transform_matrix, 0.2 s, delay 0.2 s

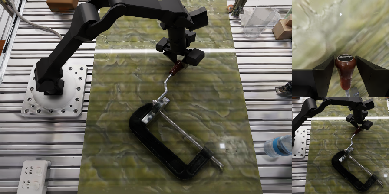R 491 99 28, 23 -24 -94, 72 -61 33, 44. Camera 354 -316 709, 0 37 -93, 100 -1 -1
matrix: 0.658 0.717 0.229 0.491 0.752 -0.614 -0.238 0.099 -0.030 0.329 -0.944 0.028; gripper: 0.044

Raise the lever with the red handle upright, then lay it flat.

matrix: 0.658 0.717 0.229 0.491 0.752 -0.615 -0.237 0.099 -0.029 0.328 -0.944 0.027; gripper: 0.050
